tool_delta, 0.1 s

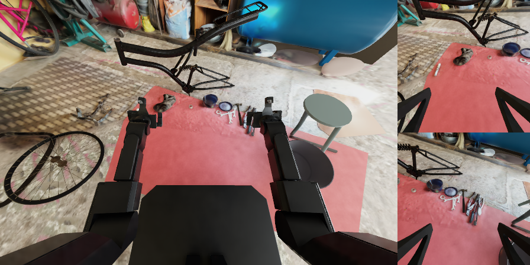R 304 503 394, 12 52 85, 99 -15 -5, 99. L -248 503 393, -10 51 86, 99 15 2, 99. Base. Camera 942, 0 87 49, 100 0 0

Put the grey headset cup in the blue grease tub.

R495499503 L495501503
